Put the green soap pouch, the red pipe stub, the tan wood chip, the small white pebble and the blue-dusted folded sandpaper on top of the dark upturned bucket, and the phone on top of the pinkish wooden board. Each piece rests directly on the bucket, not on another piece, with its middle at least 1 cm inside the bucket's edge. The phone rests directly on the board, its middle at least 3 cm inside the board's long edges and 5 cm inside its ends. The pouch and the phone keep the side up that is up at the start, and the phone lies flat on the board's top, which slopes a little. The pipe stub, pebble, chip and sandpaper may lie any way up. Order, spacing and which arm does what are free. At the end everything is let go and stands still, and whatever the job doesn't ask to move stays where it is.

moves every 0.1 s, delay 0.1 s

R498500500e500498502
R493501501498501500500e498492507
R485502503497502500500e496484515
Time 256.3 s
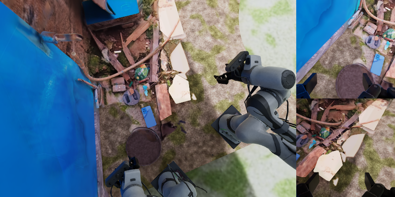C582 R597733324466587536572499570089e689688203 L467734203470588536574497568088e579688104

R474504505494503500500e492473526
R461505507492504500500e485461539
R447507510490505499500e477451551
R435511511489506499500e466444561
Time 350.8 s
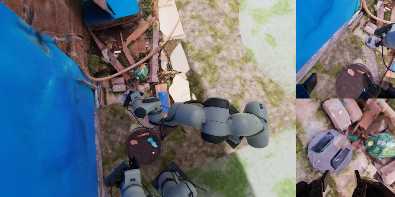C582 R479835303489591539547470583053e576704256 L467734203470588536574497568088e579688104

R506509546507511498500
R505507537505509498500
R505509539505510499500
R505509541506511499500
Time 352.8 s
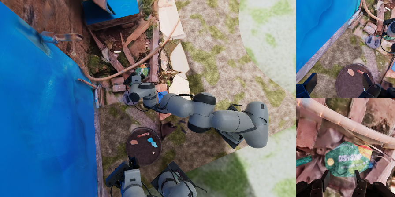C582 R482848344505581558568455557053e569729266 L467734203470588536574497568088e579688104

R504502509500505499500
R504500507500505499500
R504499505499504499500
R504498503499504499500
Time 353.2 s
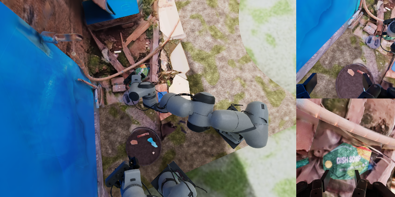C582 R482849346506581559569454556053e569731266 L467734203470588536574497568088e579688104

R504498503499504499500
R505498503499504499500
R505499503499504499500
R505499503499504499500
R505499503499504499500
R505499503499504499500
R505498503499504499500
R504498502499503499500
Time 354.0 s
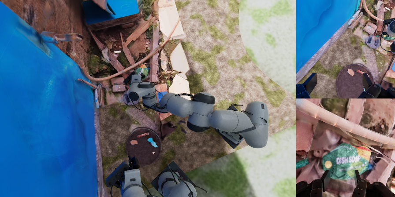C582 R483848347507581558570454555053e569731266 L467734203470588536574497568088e579688104

R502499501
hold
hold
hold
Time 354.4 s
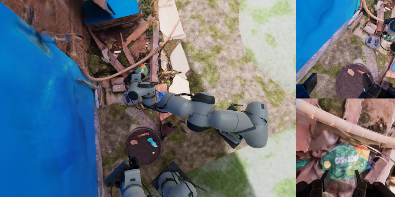C582 R483848347508581558571454554053e569731266 L467734203470588536574497568088e579688104

hold
hold
hold
hold
hold
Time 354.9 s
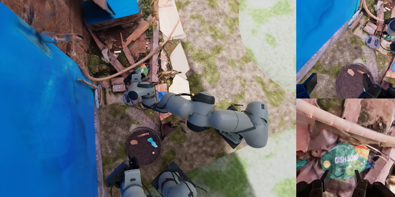C582 R483848347509581558571454553053e569732267 L467734203470588536574497568088e579688104

R502512509500500500508
R503522517500500500508
R504529522500500500505
R503531523
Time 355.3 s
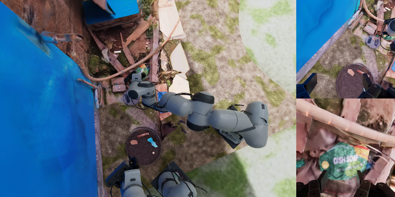C582 R485852350510581558571454553061e569735268 L467734203470588536574497568088e579688104

R500528519
R496522514
R493515509
R492511507
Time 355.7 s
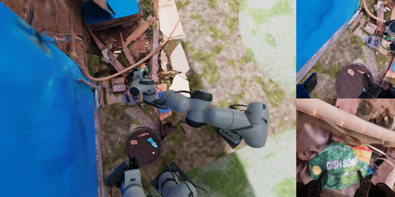C582 R487859355511581558571453552061e569742272 L467734203470588536574497568088e579688104

R493509506
R495509505
R497509505
R497509505
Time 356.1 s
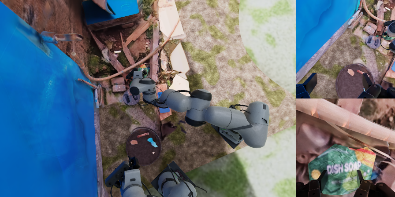C582 R486862357510581558571454553061e570746274 L467734203470588536574497568088e579688104

R497509506
R497507504
R497504503
R497502501
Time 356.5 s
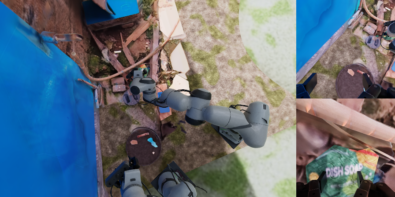C582 R486864359509581558571454553061e571749275 L467734203470588536574497568088e579688104

R497500500
R498500499
R498500499
hold
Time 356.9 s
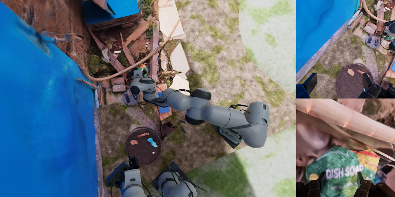C582 R485864359509581558571454553061e571750275 L467734203470588536574497568088e579688104

hold
R499501499499500500460
R499501499499500500460
R499501499499500500460
R500501499499500500460
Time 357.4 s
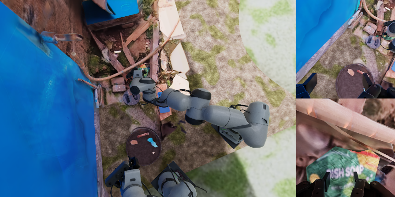C582 R485864359509581558571454553036e571750275 L467734203470588536574497568088e579688104

R501502499499500500465
R501502500499500500468
R501502500499500500468
R501502500499500500468
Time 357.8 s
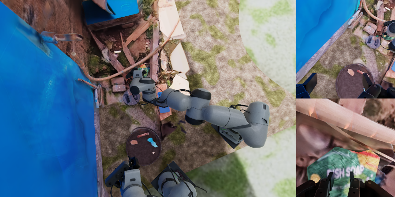C582 R485864359509581558571454553033e571750275 L467734203470588536574497568088e579688104

R501502500
R501502500
R501502500
hold
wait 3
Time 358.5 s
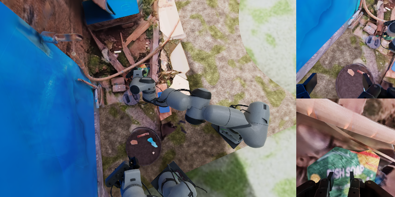C582 R485864359509581558571454553032e571750276 L467734203470588536574497568088e579688104

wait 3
R500485496493501502490
R500469492485502503490
R500456479481502504490
R500443465480502504490
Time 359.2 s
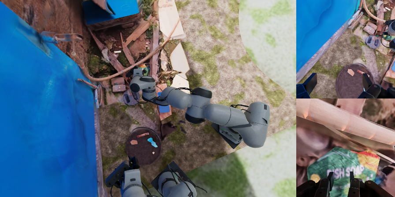C582 R485862360508586550573460556032e572745278 L467734203470588536574497568088e579688104

R501444450484501503490
R505452440488500501490
R510462433489500500490
R514474448493500499490
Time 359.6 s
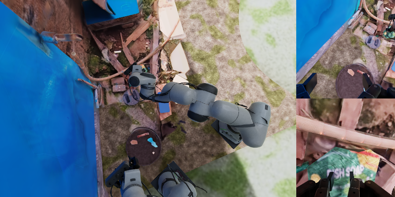C582 R482849351504592540574470560032e572732279 L467734203470588536574497568088e579688104

R516478452494500499490
R516479454494500500490
R514478450494500501490
R512480460496501501490
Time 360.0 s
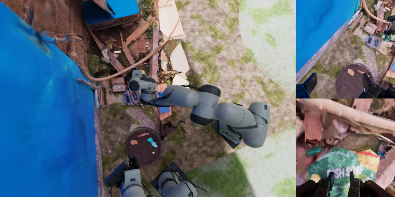C582 R483845336505594533573473563032e573721274 L467734203470588536574497568088e579688104

R510479458496501502490
R510480455496501502490
R510480450495501503490
R509482460496502503490
